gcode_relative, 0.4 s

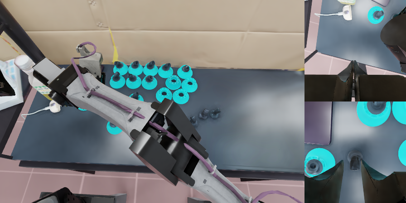R 353 220 53, 63 -1 -77, -5 -100 -3, 28. L 251 346 257, 46 13 -88, 27 -96 0, 0. Camera 71 8 578, 45 4 -89, 4 -100 -2

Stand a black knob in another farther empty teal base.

T1 G91 G1 X-0.2 Y-0.9 Z-12.3 A-1.1 B0.6 C0.2 S27.7
